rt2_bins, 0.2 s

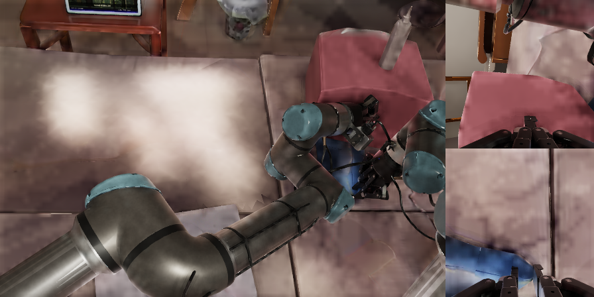R 536 -446 31, 0 16 -99, -100 5 1, 21. L 690 -474 154, 42 -82 -38, -18 33 -92, 0. Camera 47 31 868, 59 -12 -80, -5 -99 11

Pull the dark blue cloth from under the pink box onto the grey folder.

0 123 129 128 128 128 128 255 128 128 128 128 128 128 255
